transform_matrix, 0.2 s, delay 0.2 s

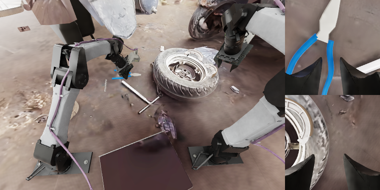R 339 -415 204, 25 -56 -79, -78 -60 17, 50. L 491 78 19, 14 -50 -86, -96 -28 1, 31. Camera -81 10 551, 61 -5 -79, -5 -100 2
right matrix: 0.569 -0.784 0.250 0.339 -0.578 -0.597 -0.557 -0.415 0.586 0.172 -0.792 0.204; gripper: 0.050
left matrix: 0.247 -0.959 0.142 0.491 -0.821 -0.285 -0.495 0.078 0.515 0.005 -0.857 0.019; gripper: 0.031

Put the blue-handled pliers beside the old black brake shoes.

right matrix: 0.569 -0.784 0.250 0.339 -0.578 -0.597 -0.556 -0.415 0.585 0.172 -0.792 0.204; gripper: 0.051
left matrix: 0.250 -0.959 0.137 0.489 -0.821 -0.285 -0.495 0.079 0.513 0.012 -0.858 0.014; gripper: 0.000
